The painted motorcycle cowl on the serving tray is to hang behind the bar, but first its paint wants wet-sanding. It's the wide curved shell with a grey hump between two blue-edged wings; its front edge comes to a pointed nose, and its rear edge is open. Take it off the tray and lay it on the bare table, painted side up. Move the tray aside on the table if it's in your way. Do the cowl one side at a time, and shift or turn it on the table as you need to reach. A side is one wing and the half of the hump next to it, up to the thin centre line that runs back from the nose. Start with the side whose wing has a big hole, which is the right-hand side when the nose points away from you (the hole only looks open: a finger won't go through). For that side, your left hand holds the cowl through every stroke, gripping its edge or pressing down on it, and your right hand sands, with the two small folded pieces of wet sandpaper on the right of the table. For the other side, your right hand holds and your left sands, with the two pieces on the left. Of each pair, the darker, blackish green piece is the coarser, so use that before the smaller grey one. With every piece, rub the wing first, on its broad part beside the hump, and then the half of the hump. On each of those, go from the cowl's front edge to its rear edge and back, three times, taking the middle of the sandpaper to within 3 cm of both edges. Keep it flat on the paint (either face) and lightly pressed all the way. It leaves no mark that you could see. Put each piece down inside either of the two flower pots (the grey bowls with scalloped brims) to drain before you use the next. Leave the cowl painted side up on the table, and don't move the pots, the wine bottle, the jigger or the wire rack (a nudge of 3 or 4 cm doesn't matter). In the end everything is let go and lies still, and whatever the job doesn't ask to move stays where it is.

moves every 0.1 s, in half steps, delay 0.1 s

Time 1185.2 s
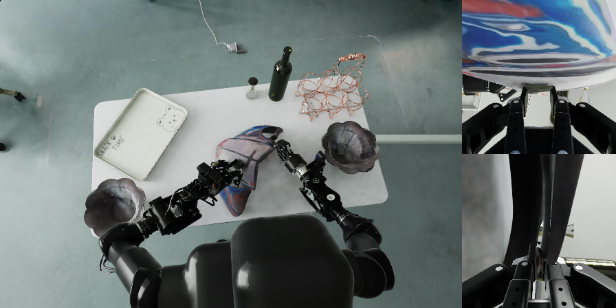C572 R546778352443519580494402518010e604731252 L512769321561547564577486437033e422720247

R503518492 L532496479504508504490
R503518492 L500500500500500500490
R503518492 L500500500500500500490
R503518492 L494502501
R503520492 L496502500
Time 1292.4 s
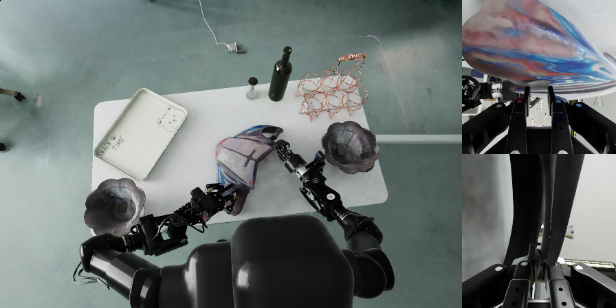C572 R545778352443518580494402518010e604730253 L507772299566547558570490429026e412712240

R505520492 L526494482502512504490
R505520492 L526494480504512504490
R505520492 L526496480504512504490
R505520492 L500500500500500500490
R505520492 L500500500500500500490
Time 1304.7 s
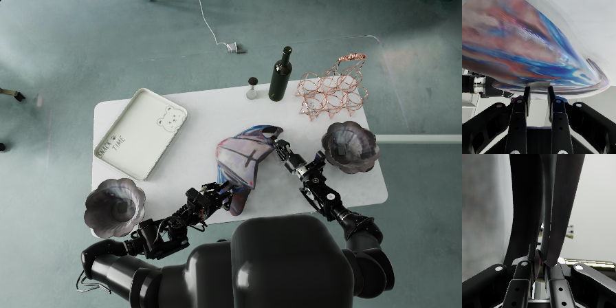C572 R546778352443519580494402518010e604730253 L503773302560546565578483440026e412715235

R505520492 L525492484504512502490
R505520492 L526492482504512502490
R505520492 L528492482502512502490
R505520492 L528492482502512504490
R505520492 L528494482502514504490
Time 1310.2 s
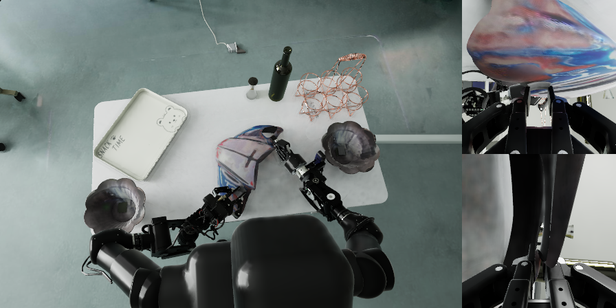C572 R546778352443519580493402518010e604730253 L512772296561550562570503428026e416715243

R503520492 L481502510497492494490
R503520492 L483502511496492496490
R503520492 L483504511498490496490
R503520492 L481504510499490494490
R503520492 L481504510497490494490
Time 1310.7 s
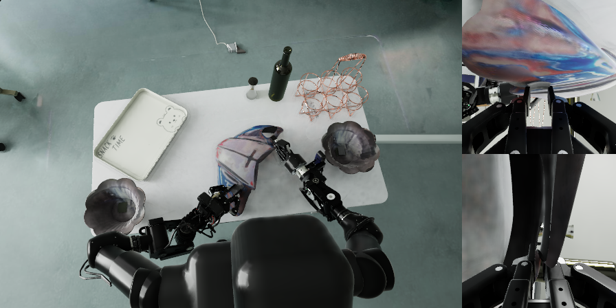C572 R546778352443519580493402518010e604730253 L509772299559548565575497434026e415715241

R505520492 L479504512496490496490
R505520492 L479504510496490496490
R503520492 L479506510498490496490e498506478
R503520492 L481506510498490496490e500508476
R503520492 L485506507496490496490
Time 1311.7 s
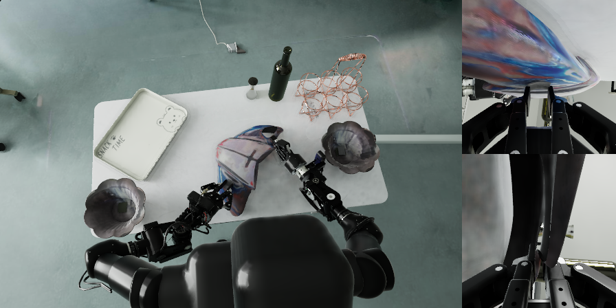C572 R546778352443519580493402518010e604730253 L501773303552546572584487447026e414717235

R503520492 L481508508499490494490e502508478
R503520492 L481508506498492496490e502508478
R503520492 L486506503497492494490
R503520492 L486506505497490494490
R503520492 L483508507497490494490
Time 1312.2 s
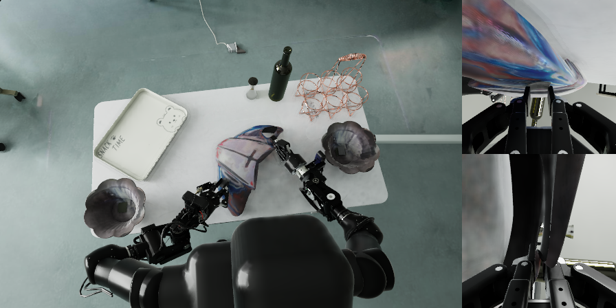C572 R546778352443519580493402518010e604730253 L497774305549544575587482454026e414718231

R503520492 L484508505497492494490
R503520492 L488506503498494496490
R503520492 L486506503497496492490
R503520492 L486506505495496486490
R503520492 L486506505495496490490
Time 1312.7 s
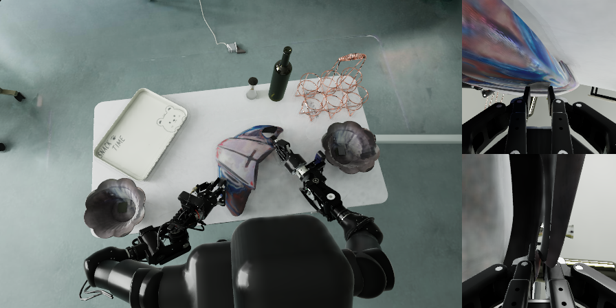C572 R546778352443519580493402518010e604730253 L494775306548543577588474460026e414718230

R503520492 L492504501
R505520492 L496504500
R503520492
R503520492
R505520492
R503520492
R503520492
R503520492
R503520492
R503520492
R503520492
R503520492
R503520492
R503520492
R505520492
R505520492
R503520492 L500504500
R503520492
R505520492
R503520492
R503520492
R505520492
R505520492
R503520492
R503520492
R505520492
R503520492
R503520492
R505520492
R503520492
R503520492 L498498498
R505520492 L496492498
R505520492 L490476497
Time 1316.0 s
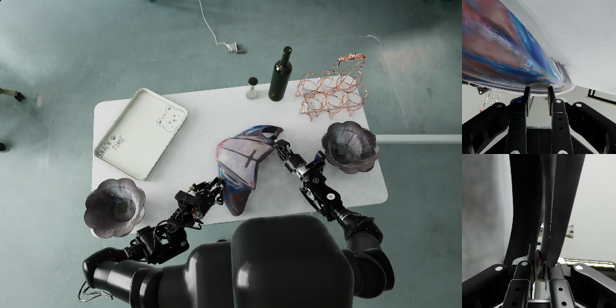C572 R546778352443519580493402518010e604730253 L492776307548543577588471462026e413717229

R503520492 L490458497
R503520492 L489454511501500492490
R505520492 L486460527499502488490
R503520492 L486474551499504482490
R503520492 L484488569498504480490
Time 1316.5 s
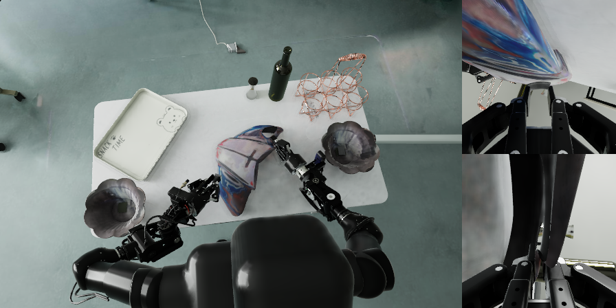C572 R546778352443519580493402518010e604730253 L489769309551542575585464462026e409712230

R505520492 L487494561497504484490
R505520492 L495494562499506482490
R503520492 L495498566498506478490
R503520492 L492498568498504480490
R505520492 L498496544499502486490
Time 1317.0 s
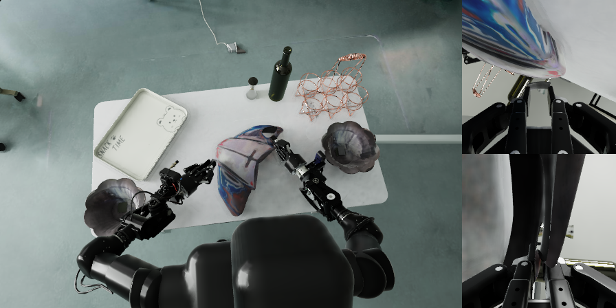C572 R546778352443519580493402518010e604730253 L485770325560536571576448461026e412713237

R505520492 L511504531501502490490
R503520492 L520512526501504490490
R503520492 L522512524501504490490
R505520492 L520508520501502492490
R503520492 L517504513500502494490
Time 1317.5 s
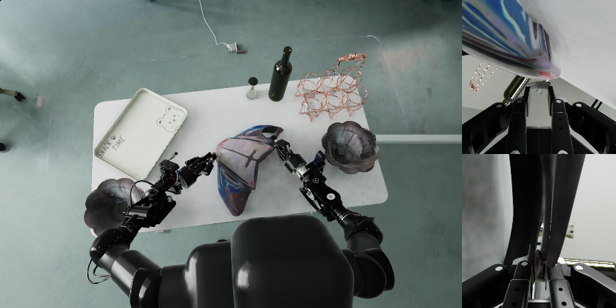C572 R546778352443519580493402518010e604730253 L486774332564532570572442461026e417717242

R503520492 L518502505
R505520492 L516502501
R503520492 L518502499
R503520492 L514500501
R505520492 L514498499
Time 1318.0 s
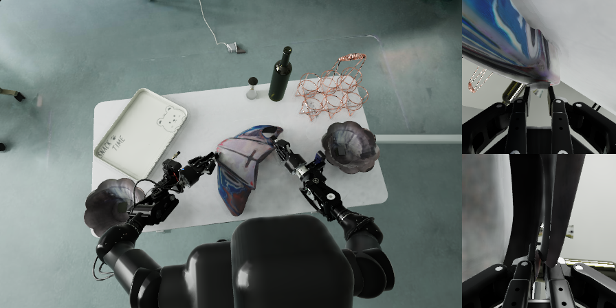C572 R546778352443519580493402518010e604730253 L488777333564531570571441461026e420720244

R505520492 L514498499
R503520492 L514498499
R503520492 L512498499
R505520492 L512498497
R503520492 L512498497
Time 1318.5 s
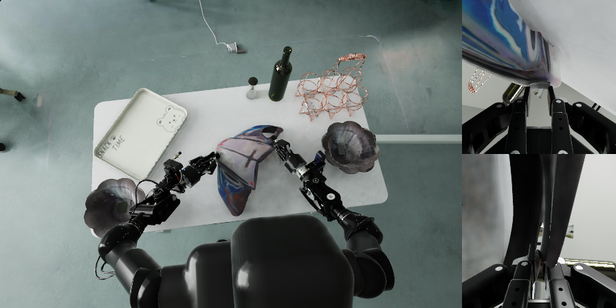C572 R546778352443519580493402518010e604730253 L488777334564531570571441461026e421720244

R503520492 L512498497
R505520492 L512498497
R503520492 L510498497
R503520492 L510498497
R505520492 L512498497
R503520492 L512496497
R503520492 L510496497
R505520492 L510498497
R503520492 L510498497
R503520492 L512496497
R505520492 L512496497
R503520492 L515490493500506496490
R503520492 L519484492499508494490
R505520492 L523482490502510500490
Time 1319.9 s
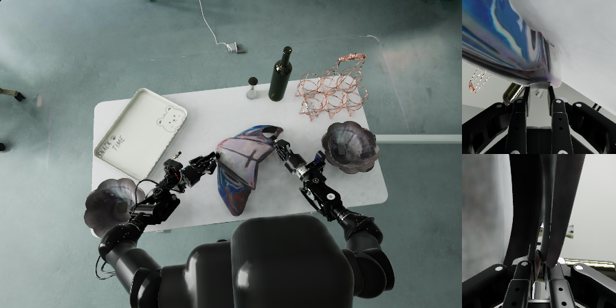C572 R546778352443519580493402518010e604730253 L489777333565531570570440461026e421720245

R503520492 L525480488507508509490
R503520492 L527480488509508513490
R505520492 L529478488509508513490
R503520492 L529480488509508515490
R503520492 L529480486509508515490
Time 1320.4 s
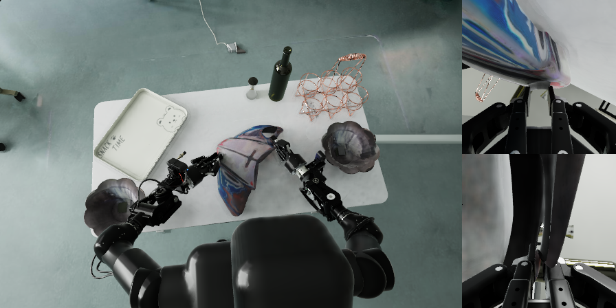C572 R546778352443519580493402518010e604730253 L492775332564535568574450455026e419718245

R505520492 L531482487509508513490
R503520492 L529484488507508511490
R503520492 L529484486505508510490
R505520492 L531484485503508508490
R503520492 L529486486503508506490
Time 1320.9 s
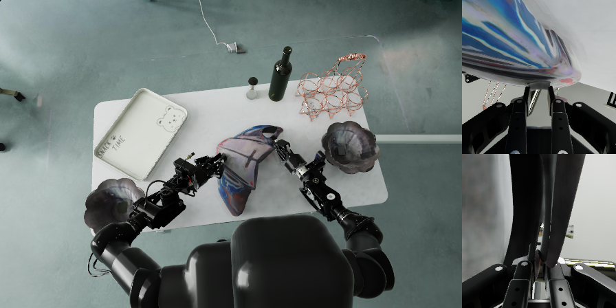C572 R546778352443519580493402518010e604730253 L496773330562539568578463450026e417716246

R503520492 L529486486503508506490
R503520492 L529486486503508506490
R503520492 L531486487502508504490
R503520492 L529488486502506504490
R503520492 L529488484502508504490
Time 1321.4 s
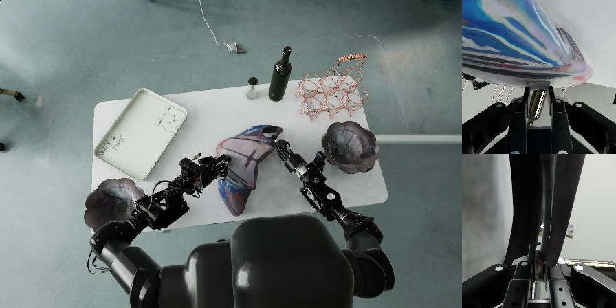C572 R546778352443519580493402518010e604730253 L499771328561543567579470447026e417715247

R503520492 L531488485502508502490
R503520492 L529490484502508500490
R503520492 L531490485500508500490
R503520492 L531490485500508500490
R503520492 L534488483502508502490
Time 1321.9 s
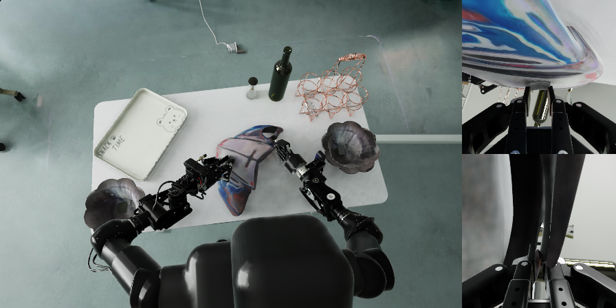C572 R546778352443519580493402518010e604730253 L503770326562544565578474444026e418715248

R503520492 L500500500500500500490
R503520492 L500500500500500500490
R503520490 L494502503
R503520490
R503520492 L502498496
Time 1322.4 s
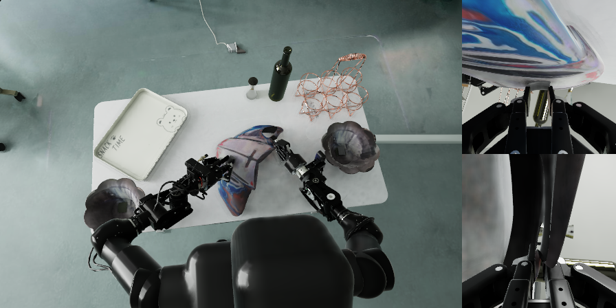C572 R546778352443519580493402518010e604730254 L503770327561545565579475444026e418715249

R503520492 L502498496
R503520490 L504498496
R503520490 L504498498e500502500
R503520492 L502498500504500500490e500502498
R503520492 L500500500e500504496
R503520490 Le500504498
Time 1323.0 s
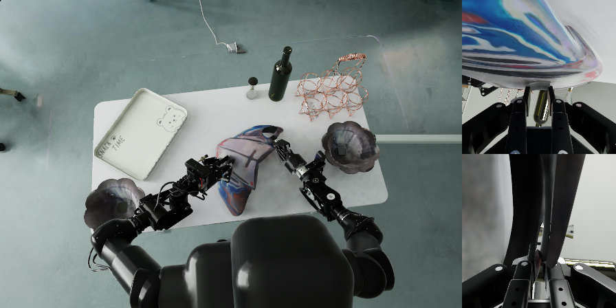C572 R546778352443519580493402518010e604730254 L502770326560545566579477443026e418715249

R503520490
R503520492
R503520492
R503520490
R503520490
R503520492
R503520492
R503520490
R503520490
R503520492
R503520492
R503520490
R503520490
R503520492 L506496497498502496490
R503520492 L512494495495504492490
R503520490 L515492491497504494490
R503520490 L515494491500504500490
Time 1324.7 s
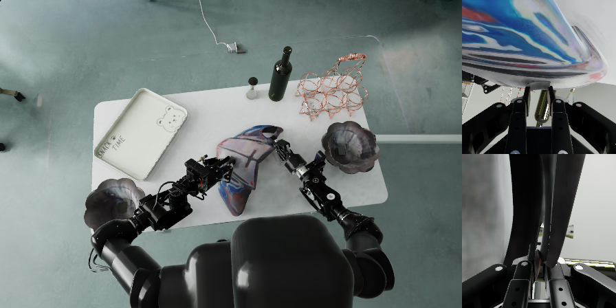C572 R546778352443519580493402518010e604730254 L504770326563544565578473443026e418715248

R503520492 L519492490502506502490
R503520492 L521492490502506504490
R503520490 L523492490502504504490
R503520490 L523492488504504504490
R503520492 L521494488504506504490
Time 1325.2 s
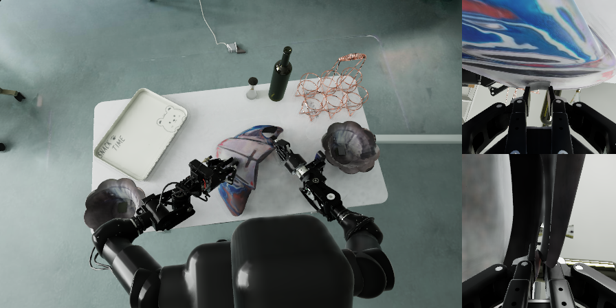C572 R546778352443519580493402518010e604730254 L507769324563545563577476441026e418715249

R503520492 L521494488504506504490
R503520490 L521494490504506504490
R503520490 L523494488502506504490
R503520492 L523494486503504506490
R503520492 L523494484503506506490
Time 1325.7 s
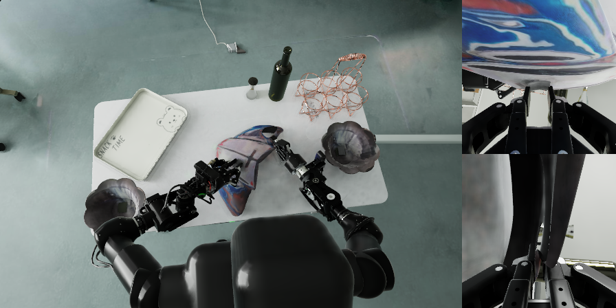C572 R546778352443519580493402518010e604730254 L511768322563546563576482438026e420715251

R503520490 L525494484504506504490
R503520490 L521496488506504504490
R503520492 L523496488506504504490
R503520492 L521496488504506504490
R503520490 L521496486504506504490
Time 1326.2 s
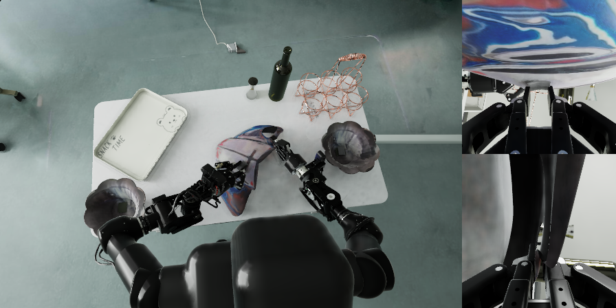C572 R546778352443519580493402518010e604730254 L515767320562546563575488435026e421716252

R503520490 L500500500500500500490
R503520492 L500500500500500500490
R503520492 L494502503
R503520490
R503520490
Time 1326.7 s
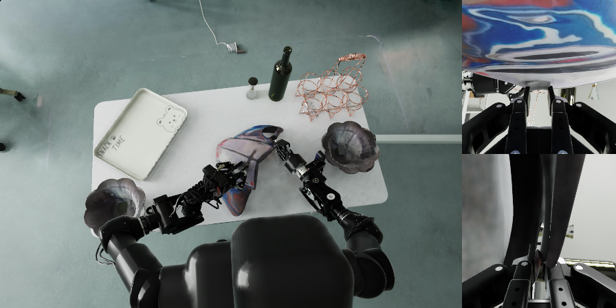C572 R546778353443519580493402518010e604730254 L515767319562546563575490434026e422716252

R503520490
R503520490 Le500500502
R503520490 L500502500501498506490e504502504
R503520490 L502502500501498508490e506502504
R503520490 Le504502502
R503520490
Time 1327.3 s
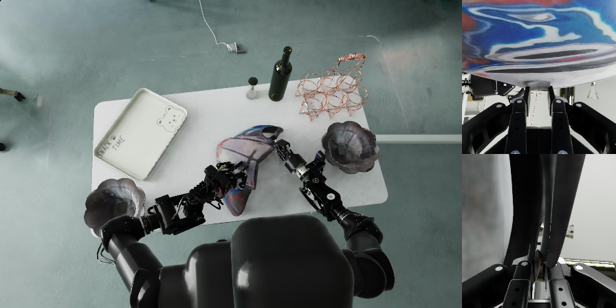C572 R546778353443519580493402518010e604730254 L515767320560548564576493435026e422717252

R503520490
R503520490
R503520490
R503520490
R503520490
R503520490
R503520490
R503520490
R503520490
R503520490
R503520490
R503520490
R503520490 L504500496498502496490
R503520490 L511500493497504492490
R503520490 L515498489498504496490
R503520490 L517498489502504500490
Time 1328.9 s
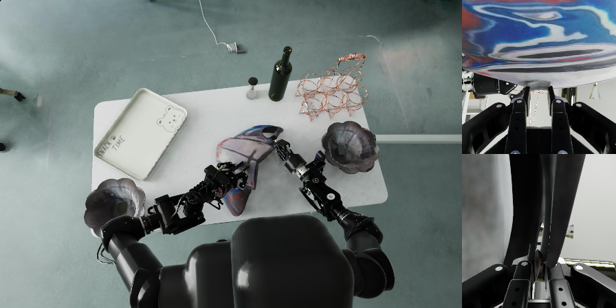C572 R546778353443519580493402518010e604730254 L516767319561547564575491434026e422717252

R503520490 L521498486504506502490
R503520490 L523498484502506502490
R503520490 L500500500500500500490
R503520490 L500500500500500500490
R503520490 L485502509
